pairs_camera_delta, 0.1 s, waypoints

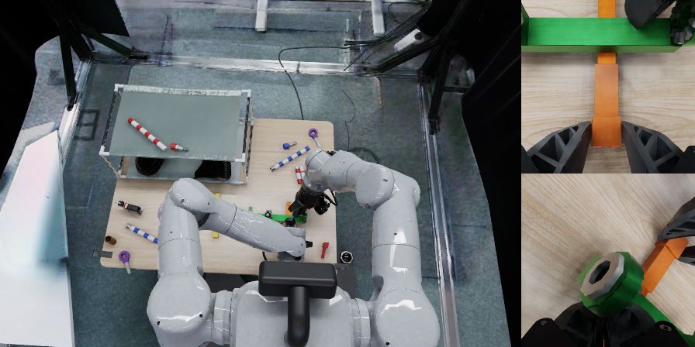R 122 143 1330, -26 66 70, -73 34 -59, 0. L 90 232 1298, 3 13 99, 100 7 -4, 24. Camera 1304, 0 -38 -92

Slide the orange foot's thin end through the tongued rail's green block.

R: position x=+0 y=+0 z=+0 rotation rx=-0.1 ry=-0.2 rz=+0.3 grip=+1 | L: position x=+0 y=-7 z=+3 rotation rx=+0.2 ry=+0.0 rz=-0.1 grip=-13
